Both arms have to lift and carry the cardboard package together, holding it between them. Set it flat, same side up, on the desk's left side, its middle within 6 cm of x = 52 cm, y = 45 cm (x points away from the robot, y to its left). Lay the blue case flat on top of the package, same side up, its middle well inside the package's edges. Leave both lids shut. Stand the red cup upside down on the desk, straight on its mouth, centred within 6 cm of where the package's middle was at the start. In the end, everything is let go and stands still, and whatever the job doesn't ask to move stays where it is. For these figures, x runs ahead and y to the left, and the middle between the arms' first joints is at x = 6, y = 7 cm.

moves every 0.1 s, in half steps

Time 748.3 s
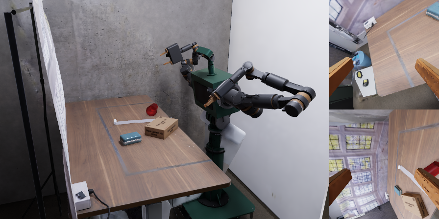C520 R492605829412537470535593512072e561623912 L547619596427563473499539592072e649598562

R493506478506498502500 L486508514503508499500
R485514460512496502500 L473512527502518501500
R478528432527490508487 L455526543505534498500
R474538408538486512486e534380464 L438536559510548495500
R477552400543486509483e546348438 L435542564512552491500
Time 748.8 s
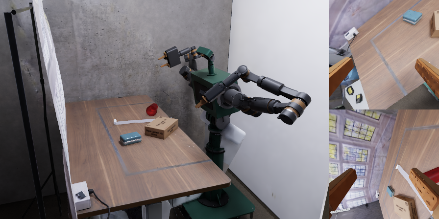C520 R487609810412535468523591536056e567605905 L535625608425566501529531591072e642601557

R480556397545484510488 L431546567512554490500
R487562400545478510485 L431550567510554489500
R493566402546470508488 L435552564507552488500
R500564404544458507485 L438548560505548487500
R503568416544452503489e466420428 L440550553503546486500
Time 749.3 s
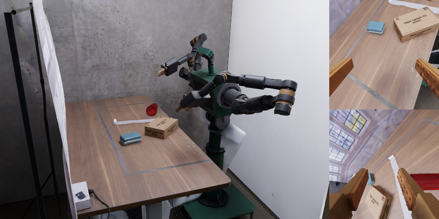C520 R486625781420541456494568573031e570569880 L517637626443570542572518567072e625589560

R508566420541450504486e426428439 L444552556501548485500e373464511
R512564419539448510490 L445554557498548487500
R516570421537446509487 L443554558498546487500
R522572423535444508490 L444556556499546485500
R524570428534446512491 L447554558497548486500e349538524
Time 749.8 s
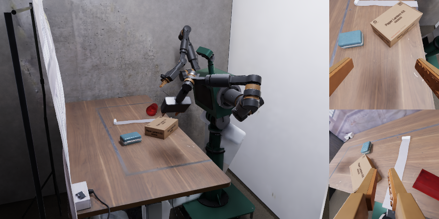C520 R491642759444553436447536577009e537554863 L502649640475575561595508530072e589586565

R526572427533444516494 L447554558496546488500e348552532
R530572430530444517494 L450556556495546490500
R533574433528444517500 L452556557493546489500
R538576431527442518500 L449560558492552493500e361568579
R540576431525442520500e422514374 L447560558492556497500e366586594
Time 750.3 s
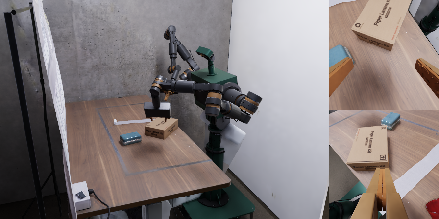C520 R500661740471563428409504540000e508552835 L487663653509580559599500485072e552600582

R543578433518450509500 L450566561494556500500
R548580432515458499500 L450568561495556502500
R538564448510472497500 L462554546497532501500e430570600
R527544465505484498500 L474540535498510499500e465556555
R515524482503492497500 L489518519
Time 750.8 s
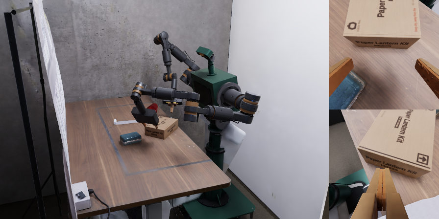C520 R510677726491571430401499512000e493559811 L477677664526582551590499456072e531616605

R504506495 L499504508
hold
hold
hold
hold
hold
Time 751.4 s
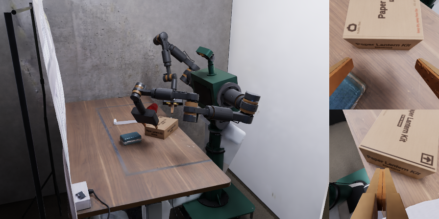C520 R510677726492571430401500511000e492561809 L476677665526582551589499455072e531618607

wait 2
R499514497 L502514505
R498528495 L505528510
R496546492502502501500 L507546515502502501500
R495560490 L510558520
R496556488 L511552521
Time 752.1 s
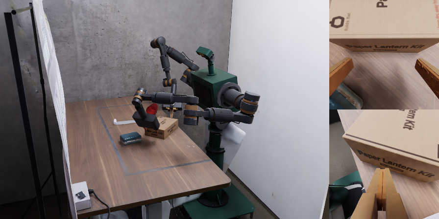C520 R509687723491570430401499512000e488567799 L478687669526582552589501454072e530621605

R497546486 L510542520
R495524485 L510522519
R495508485 L511506517
R493500489 L509500512e501508498
R494496494 L505496508e501508498
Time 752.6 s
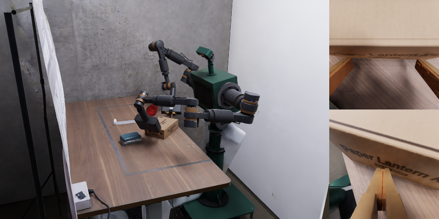C520 R507692721492572431401500512000e485572793 L480692672526582551589500454072e530624605

R497498497 L502498505
hold
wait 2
R495496496 L504496506
R494492494 L505494510
R495490496 L504490508
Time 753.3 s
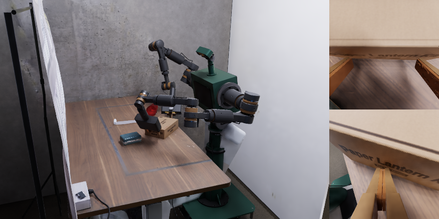C520 R507692720493572431401501512000e485571794 L480691673525583550589500454072e530623604

R496488499 L503490503
R496482499 L501484503
R497476497 L501476503
R497474497 L501476503
R497476497 L501478503
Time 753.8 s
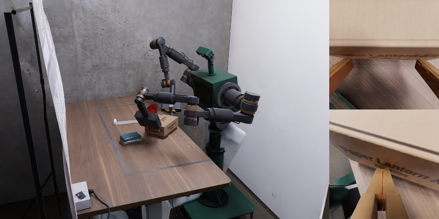C520 R507687720493573432401501512000e487567798 L480686673525583550589501454072e531621604

R497486497 L501488503
R497494497
hold
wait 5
R499492485 L504492489
R499484472 L506486477
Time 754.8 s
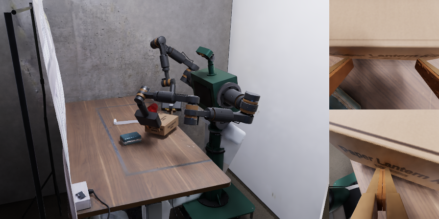C520 R508685719493573432401501512000e488566798 L480684671525583550589500455072e532620602

R499480455497496501500 L510484459500496500500
R500480442497492501500 L514484443500494500500
R499486425499488502500 L518488421500490500500
R498492412499486502500 L523494406500486500500
R495494407497484501500 L525496401501484498500
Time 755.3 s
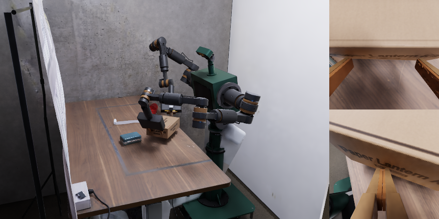C520 R508683701500573432400501501000e488569793 L485681650521583552593500463072e542618586

R495496407497484501500 L528498399503482499500
R496496405497486501500 L528498399502482501500
R497496403497484501500 L528498399500484500500
R497496403498484499500 L525498401500484500500
R497496403498484499500 L525500401500484500500
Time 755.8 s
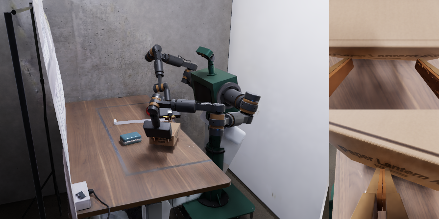C520 R507683676510573432401500485000e480583783 L492681623512583555598500479072e558619568

R499496402498484499500 L527500401500484500500
R497496401498486499500 L528498404502484501500
R497496401497486501500 L526498403502484501500
R497498401498484499500 L526500403500484500500
R502498401498488499500 L524500404500488500500
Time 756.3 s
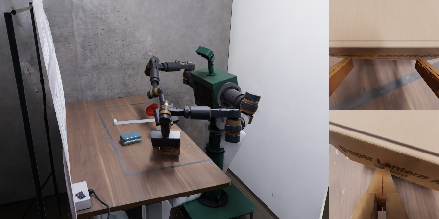C520 R506683650520573434404500471000e478602769 L500681595504583556600500494072e573621558

R507498398498494499500e547544423 L519500405502492501500
R510510414e551536429 L513512422
R508524431 L509526439
R506528455 L507532464
R506530479 L504532484
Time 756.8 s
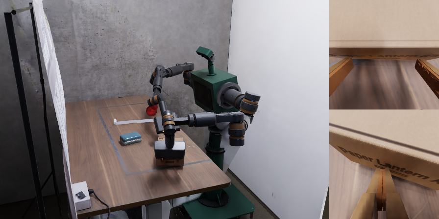C520 R507688632522572435405500469000e487613754 L503687578502583556600500497072e576625556

R503526492 L503528492
R501520498 L502522494
R500514500 L501516498
R499510502 L500512500
R500504500 L500506500
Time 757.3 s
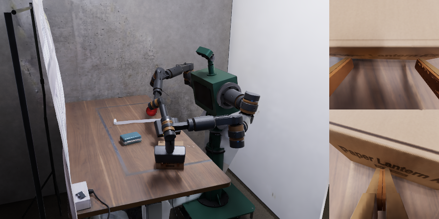C520 R508692632522572434405500469000e487616753 L503691577502582557600500496072e575627556

hold
hold
hold
R500498513 L500500487
R499496527 L499498474
R493470531 L497468480
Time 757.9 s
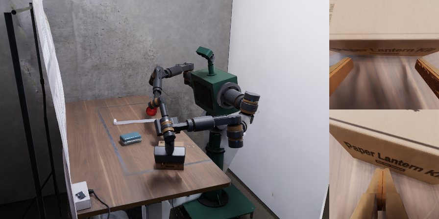C520 R508690635521571433405500469000e484614757 L503690574503582557600500495072e574626557

R487444529 L495438483
R448454537498504499500 L468446529498492499491
R409476546496506499500 L443462575497486501491
R397492550496508499500 L437480592497484501487
R397498550496510499500e455498560 L436494594496480499490
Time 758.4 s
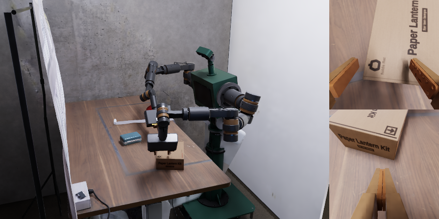C520 R489681646519569430404500474000e474608770 L491680588496583556600500508057e569620560

R397500550496508499500e460500558 L438500597496480499487
R399502551496508499500 L438500597496480501490
R402502548496510499500 L438500597496480499486
R405500546496510499500 L436498596498480499489
R408500543496508499500 L438500597496482499487
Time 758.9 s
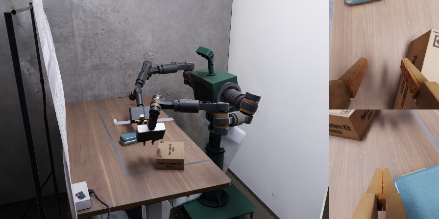C520 R463681658514566426402500481000e465611785 L473679614485584552596500528035e559616568

R410500544496508499500 L438500597496480499490e447464553
R412500543496508499500e485504537 L437500598496480499491e446464561
R417500540498506499500e489500530 L438498595494480498494
R428502536499506502500 L445502587496484499500
R441500528 L452506574498488499500
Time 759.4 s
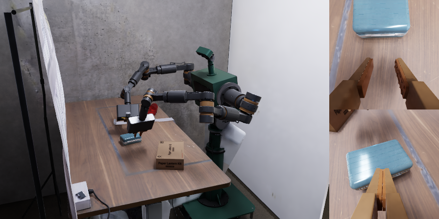C520 R441681669510564424401499487000e460613793 L456680639477586545589499545024e546609583

R458500521 L468514554498494499500
R469502514 L481520534
R485500507 L492514516
Re503490499 L499504502
Re503488497
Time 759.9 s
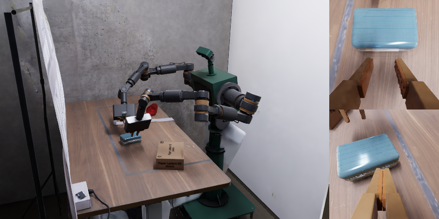C520 R436682672510564424401500488000e460615795 L453682645477586545588500547024e541610589

hold
hold
hold
hold
hold
R503518497 L499520502
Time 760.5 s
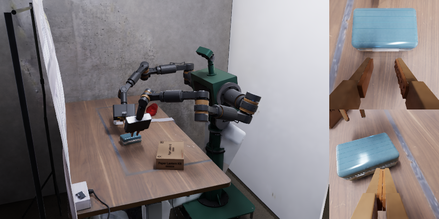C520 R436682671509564424401499488000e460615795 L452683645476586545588500547024e541610589

R505538498498502499500 L499540502
R508554496 L501560504501498498500
R512566496 L500570506
R512548490 L496550511
R512524483e509506476 L493526519
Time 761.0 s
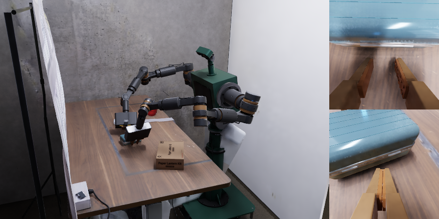C520 R439695670509564423401501488000e459623793 L452697647477587544588499548024e539617590

R511508487e509492480 L494508517
R507498492 L494496511
R501498496 L496498505
hold
hold
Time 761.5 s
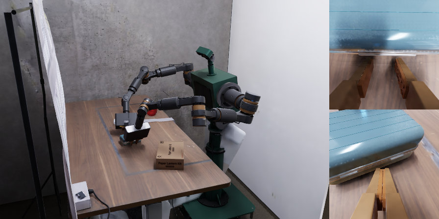C520 R439696668508564424401499489000e460621791 L451697648477587544588499548024e537617592

hold
R505498498 L498496506
R508494495 L496494511
R505486498 L495486507
R503480499 L497480503
R503464497 L499464504
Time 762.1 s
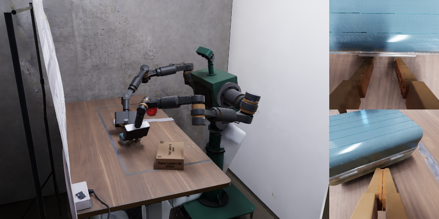C520 R438692668508564424401499489000e460618791 L450695648478587543588499548024e537615593

R503452499 L499450502
R503442499 L497438501
R503436497 L497434503
R501446498 L497446503
R503460499 L499458504
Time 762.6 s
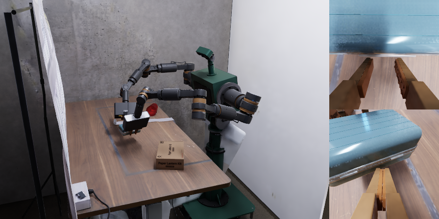C520 R438677668507564423401499489000e462609792 L450680648477587543587499549024e539609593

R503482499 L499478502
R503496499 L497494501
R504500499e505492493
Re505492493 L499498504
L499498504
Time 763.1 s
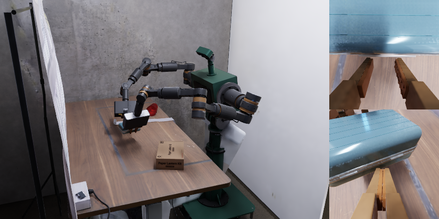C520 R438675668507564423401499490000e463606791 L450679648477587543587499549024e539608593

hold
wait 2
R515492488 L509490493
R525486477 L520482486
R540484466 L532480469501502503500
R554484456500504500500 L543480456501504503500
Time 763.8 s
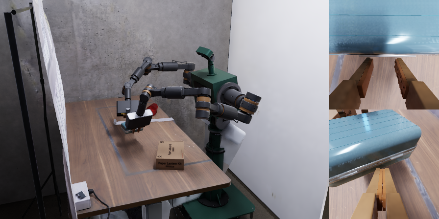C520 R444672662506564423400498490000e466604787 L456676643477587543587499548024e545606587

R569490444500506500500 L558486446500506500500
R581496436501506498500 L568494435500508500500
R585500431501506498500 L569496431501510503500
R585500431500506500500 L571496432501510503500
R585500431500506500500 L572496430502508501500
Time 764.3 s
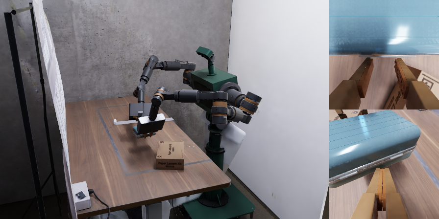C520 R464672645502564423400499498000e477599772 L475676624481588544591498542024e561606569

R587500429500506500500 L572496430501508503500
R586500431500506500500 L571496432501510503500
R585500431500506500500 L571496432502510501500
R583500430501506503500e595494426 L571496434501508503500
R585500431501506503500e605500427 L571496432501508503500
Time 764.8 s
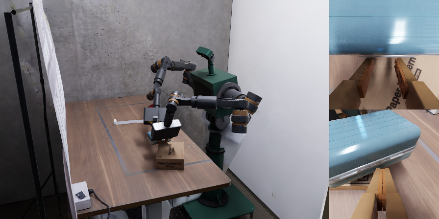C520 R486672626496564424400500505000e497597754 L495676605485588546593498536024e581610556

R578504437 L565500438501506503500
R570508442 L560504447
R550514456 L543512464
R534522472 L527518478
R517524487 L516520486
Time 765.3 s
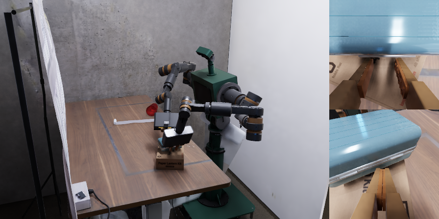C520 R499675614495564424400499505000e512603743 L508679593485587546594498534024e595616551

R508522496 L507520492
R502518501 L503514497
R502512501 L502510501
R502506501 L501506503
hold
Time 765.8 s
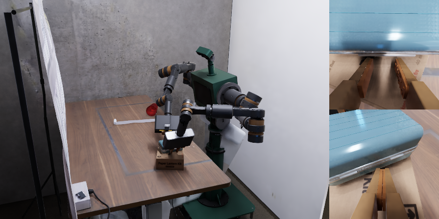C520 R500679614495564424400499505000e511605742 L508681592484587547594499534024e596618550

hold
hold
R497498514 L505498487
R491498531 L510494472
R484482556 L508462473
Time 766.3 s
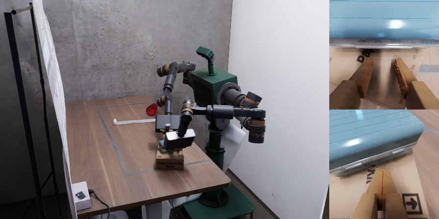C520 R501679619497564423400500505000e507601746 L510680591485586548595498532024e597617550

R481464572 L505432481
R481460595500502500514 L501420485499500502514
R480466614501502498507 L501420492499500502514
R487480623505500498509 L499436496500500500526
R481480623507502498506 L499450496500500500519
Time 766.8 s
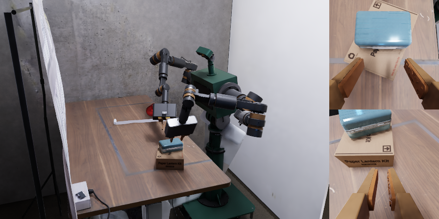C520 R496671647496566425400500505012e493582767 L511661588485586548595498532052e597611551

R479480622509502499514 L499464497499500502520
R481480623511504500511 L499476497499500502510
R481482623511504500514 L500484500500500500507
R482482621511502500510 L500490500
R482482621511502500514 L500494500
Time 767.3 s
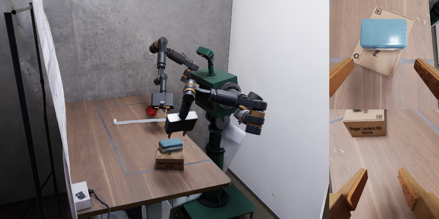C520 R493666680496573432400501507038e491567791 L511656587485586548595499532070e597609552

R483480624511504500511 L500494500
R483482624511504498514 L500496500
R482486621511502500511
R481488623511504500514
R483492624511504500510 L500498500
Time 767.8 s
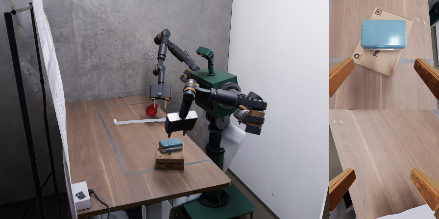C520 R489663714495581441400501509064e498556817 L511656587485586548595499532070e597609552

R481496623509502499509
R481498623509504499505
R484500622511504500500e560478575
R484504622511504500500e562482569
R484508622511504500500
